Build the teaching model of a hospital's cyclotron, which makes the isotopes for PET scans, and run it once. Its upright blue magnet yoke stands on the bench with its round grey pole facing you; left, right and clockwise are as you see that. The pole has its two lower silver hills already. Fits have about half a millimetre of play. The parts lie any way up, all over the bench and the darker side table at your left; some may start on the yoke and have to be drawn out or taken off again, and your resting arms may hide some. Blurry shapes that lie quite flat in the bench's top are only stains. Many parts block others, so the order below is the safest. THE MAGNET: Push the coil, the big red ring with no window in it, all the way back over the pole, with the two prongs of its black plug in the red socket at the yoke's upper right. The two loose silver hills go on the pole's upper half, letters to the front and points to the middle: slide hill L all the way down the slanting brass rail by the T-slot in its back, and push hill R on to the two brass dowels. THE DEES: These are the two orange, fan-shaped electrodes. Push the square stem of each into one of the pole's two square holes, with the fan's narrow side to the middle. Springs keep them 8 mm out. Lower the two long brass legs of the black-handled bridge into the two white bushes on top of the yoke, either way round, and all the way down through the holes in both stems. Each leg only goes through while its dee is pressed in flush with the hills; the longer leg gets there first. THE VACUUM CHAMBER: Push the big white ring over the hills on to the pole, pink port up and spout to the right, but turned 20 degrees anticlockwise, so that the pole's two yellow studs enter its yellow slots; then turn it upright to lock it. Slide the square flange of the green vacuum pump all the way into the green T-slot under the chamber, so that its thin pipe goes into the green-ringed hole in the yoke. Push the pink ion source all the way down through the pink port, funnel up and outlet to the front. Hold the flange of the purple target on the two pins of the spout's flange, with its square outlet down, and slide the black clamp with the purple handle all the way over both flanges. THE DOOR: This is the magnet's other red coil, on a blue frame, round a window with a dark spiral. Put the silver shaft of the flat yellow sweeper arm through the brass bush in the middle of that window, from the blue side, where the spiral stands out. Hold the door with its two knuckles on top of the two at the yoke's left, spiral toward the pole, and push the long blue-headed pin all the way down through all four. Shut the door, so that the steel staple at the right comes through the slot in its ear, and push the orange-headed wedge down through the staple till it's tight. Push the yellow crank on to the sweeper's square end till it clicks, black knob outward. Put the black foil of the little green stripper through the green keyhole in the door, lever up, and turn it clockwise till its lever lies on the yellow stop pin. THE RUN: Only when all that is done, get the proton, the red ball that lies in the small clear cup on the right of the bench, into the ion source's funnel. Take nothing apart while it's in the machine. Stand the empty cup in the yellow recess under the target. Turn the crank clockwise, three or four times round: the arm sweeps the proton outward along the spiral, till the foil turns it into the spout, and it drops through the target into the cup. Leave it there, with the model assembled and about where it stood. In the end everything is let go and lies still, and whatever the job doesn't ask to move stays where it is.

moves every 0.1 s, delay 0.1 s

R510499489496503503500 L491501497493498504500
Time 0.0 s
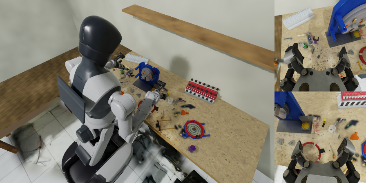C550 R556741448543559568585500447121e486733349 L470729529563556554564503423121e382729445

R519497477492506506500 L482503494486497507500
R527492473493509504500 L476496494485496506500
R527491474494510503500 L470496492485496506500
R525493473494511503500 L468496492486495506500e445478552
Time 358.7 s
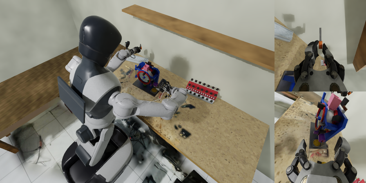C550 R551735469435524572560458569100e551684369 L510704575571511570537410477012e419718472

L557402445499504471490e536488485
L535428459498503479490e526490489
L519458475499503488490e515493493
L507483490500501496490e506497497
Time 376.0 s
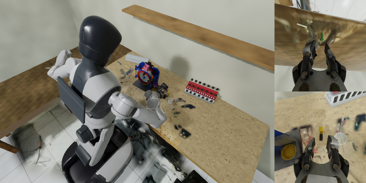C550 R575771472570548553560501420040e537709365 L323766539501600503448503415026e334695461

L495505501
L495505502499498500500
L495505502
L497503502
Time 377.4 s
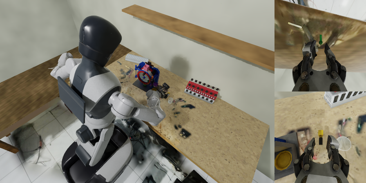C550 R580775475572548551558500418040e535710371 L320776540499600502450501414026e337698464

R504502504 L500507499
R504503504 L500507500
R505503504 L500508499
R505503504 L500508499
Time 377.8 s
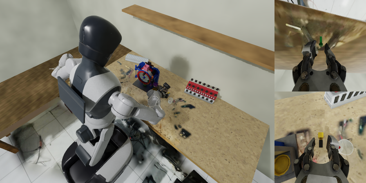C550 R582776476572548551558500418040e535710373 L320778540499600502449501414026e338699465

R504503505 L500508499
R504503504 L500507499
R502502502499500500461 L499504499500500500474
R500501501499500500461 L500501499500500500474
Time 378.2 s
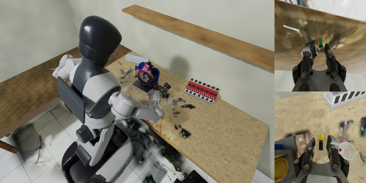C550 R584777478572548551558500418033e534710375 L320781540499600502449501414020e339700465

R499499501500500500475 L500500499499500500486
R500499500500500500484 L499500499499500500493
R500500500500500500484 L499500499500500501493
R500500500500500500484 L500500500500500500493
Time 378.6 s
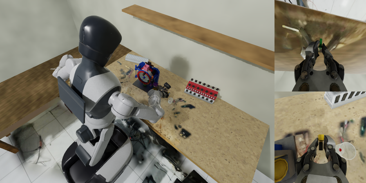C550 R584777478572548550557500418018e534710376 L320781540499600502449501414008e339700466

hold
hold
hold
hold
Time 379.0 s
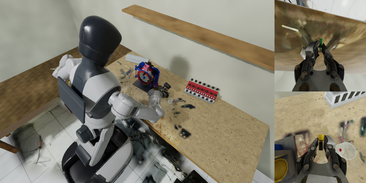C550 R584777478572548550557500418018e535710375 L320781540499600502449501414008e339700465

R500485500
R500470500
R501461501503497498490
R500462500505494495490
R490470494505491493490
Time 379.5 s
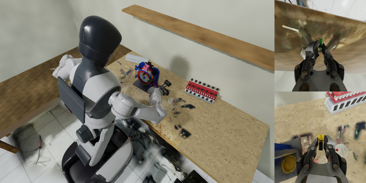C550 R583766478571546553560500420018e538706371 L320781540499600501449501414008e339700466

R481476490505488491490
R471486488502490493490
R467493488500494496490
R464493493500495497490
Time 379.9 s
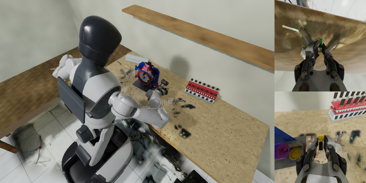C550 R575757475568535565570497428018e541704361 L320781540499600501449501414008e339700466

R464495494499496498490
R463495496499497499490
R463495498499497499490
R462497499
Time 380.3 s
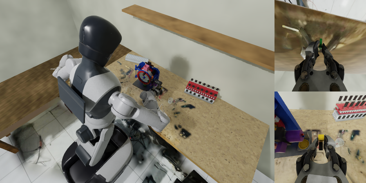C550 R561753473565532568574493433018e538707357 L320781540499600501449501414008e339700466

R461499498498500502490e457540487
R459500499498500504490
R461497502499499503490
R462496505499499502490
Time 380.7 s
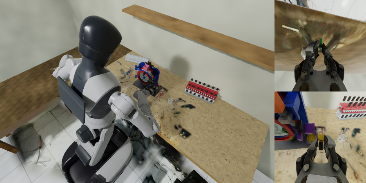C550 R546751473565534568575490434018e524721353 L320781540499600501449501414008e339700466

R462496506498499502490e469519506
R462496508499499503490
R462496509499499504490
R463495511498499503490e473513515
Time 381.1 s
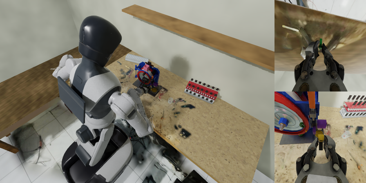C550 R532749475563537568576489435018e514727356 L320781540499600501449501414008e339700466

R462495513498499503490e471512517
R463496516499499504490
R465497518499499504490
R480498512
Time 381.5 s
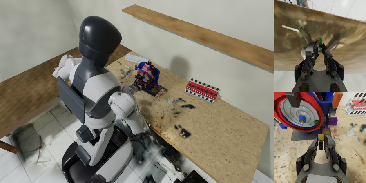C550 R517747480561541567577490436018e504731363 L320781540499600501449501414008e339700466

R485498514499498503490e473506510
R487500516499498503490e467507511
R484502515499500505490
R491502509499500503490
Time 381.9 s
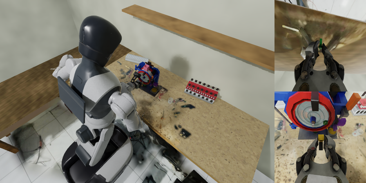C550 R511746486558544568578492438017e495733368 L320781540499600501449501414008e339700466

R497500510500499502490e480502505
R500501511500499502490e477502504
R500504509500500504490
R501503508500499503490
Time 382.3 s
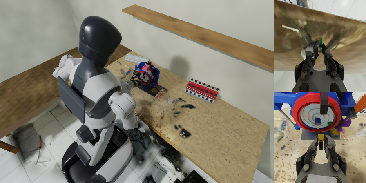C550 R509746491556546569580495440017e489733371 L320781540499600501449501414008e339700466

R502501507e483500504
R502500507500500502490e479500504
R499503506500500504490
R500502507
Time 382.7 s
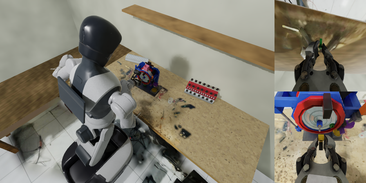C550 R509746494554547570580497441017e484733373 L320781540499600501449501414008e339700466

R500501504
Re491500501
Re491500500
R500503499
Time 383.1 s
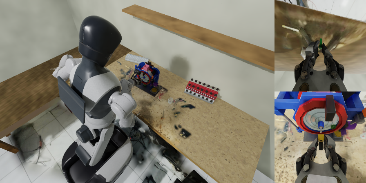C550 R509746495553547570581498441017e482733374 L320781540499600501449501414008e339700466

R500502500
hold
hold
hold
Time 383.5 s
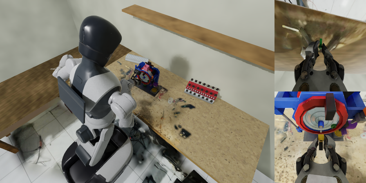C550 R509747495553548570581498441017e482733374 L320781540499600501449501414008e339700465

hold
L500489500
L500478500
L498472501
L498472500
L498484499
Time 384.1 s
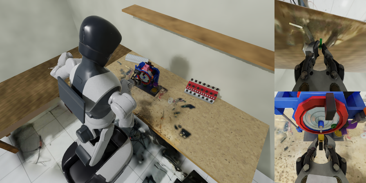C550 R509747495553548570581498441017e481733374 L320773540500600501450501414008e336697464

L498495500
hold
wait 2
L498500501501501502493e500500499
L494498508502504505493e500500502
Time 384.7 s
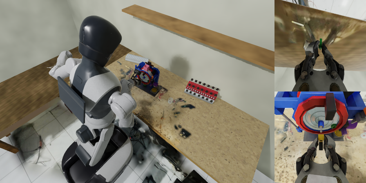C550 R509747495553548570581498441017e481733374 L320770540499600502449501414008e335695464

L489495517504509509493e502499506
L484490530506515514493e503498510
L482484541508519518493e504497513
L484475553511523520493e504496515
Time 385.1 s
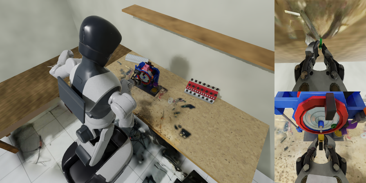C550 R509747495553548570581498441017e481733374 L314767549483598510435497424008e336695466

L487466563512527522493e505495517
L493456572514530525493e506494519
L503446579515532527493e506492520
L517438581515535527493e506491520
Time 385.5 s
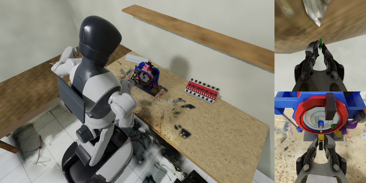C550 R509747495553548570581498441017e481733374 L309752576461583540413481454008e338693473

L532430581515538527493e506489520
L545428576514539527493e506488520
L558428567513539527493e506486520
L567433556511539526493e506485519
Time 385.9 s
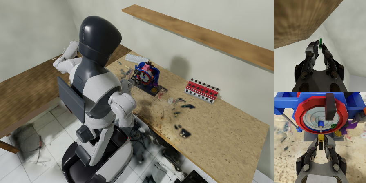C550 R509747495553548570581498441017e481733374 L324724607466555577414449499008e340688481

L573442543508539526493e506484517
L573451529505537525493e505482516
L568462517501534524493e504482514
L560473507498531523493e504482513
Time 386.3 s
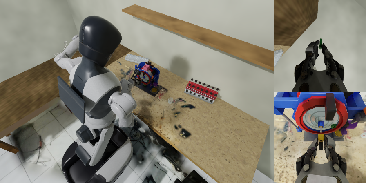C550 R509747495553548570581498441017e481733374 L353703623499540591450421534008e342681488

L550482499496527522493e503482511
L538490492494523520493e502483509
L528495488493520518493e502484507
L518498487492516516493e501485506
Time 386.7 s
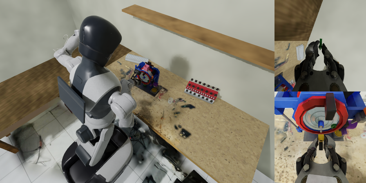C550 R509747495553548570581498441017e481733374 L372697621520551584493415553008e344674492

L510500486492512515493e501486505
L503499488493508512493e501488503
L501500489494506509493e500490502
L499499492495504507493e500493502
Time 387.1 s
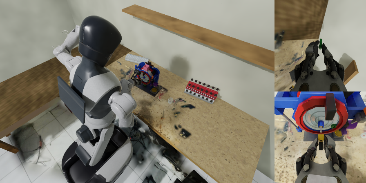C550 R509747495553548570581498441017e481733374 L376698616521565573519424562008e344669494

L499499495497502504493e501496501
L500498499e500499500
hold
hold
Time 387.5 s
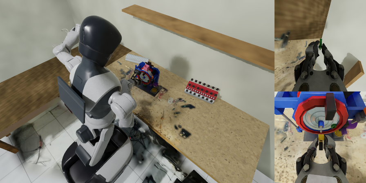C550 R509747495553548570581498441017e481733374 L376698614520568570524427564008e344667494

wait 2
L501501500e500501500
L506503501502502501493e501503500
L512506502504505502493e501505500
L520510502505508503493e502507500
L527514501505511504493e503509501
